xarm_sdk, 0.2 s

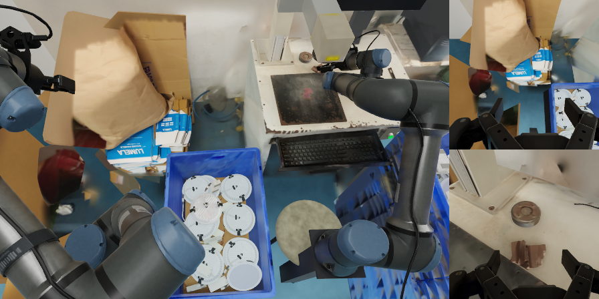R 867 -503 43, 61 43 -67, 57 -82 0, 88. L 376 456 428, 47 2 -88, 2 -100 -1, 87. Camera -143 6 1007, 49 -1 -87, -2 -100 0
right.set_servo_cartesian([867.3, -503.4, 42.5, 180.0, -48.0, 35.0])
right.set_gripper_position(850)
left.set_servo_cartesian([376.4, 456.2, 428.0, -179.5, -28.3, 0.8])
left.set_gripper_position(844)

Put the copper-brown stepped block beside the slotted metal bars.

right.set_servo_cartesian([869.3, -501.2, 38.2, 180.0, -48.0, 34.2])
right.set_gripper_position(847)
